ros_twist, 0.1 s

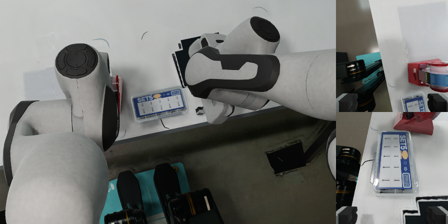R 610 -108 40, 0 45 -89, 100 -1 0, 77. L 566 123 147, 5 -1 -100, 98 -21 5, 78. Camera 152 69 1157, 36 -8 -93, -23 -97 0

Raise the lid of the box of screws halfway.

right_twist: {linear: {x: -0.019, y: -0.015, z: -0.007}, angular: {x: 0.74, y: 0.00, z: -0.03}}
right_gripper: {position: 0.072}
left_twist: {linear: {x: 0.027, y: -0.208, z: -0.010}, angular: {x: -0.07, y: -0.43, z: 0.32}}
left_gripper: {position: 0.078}
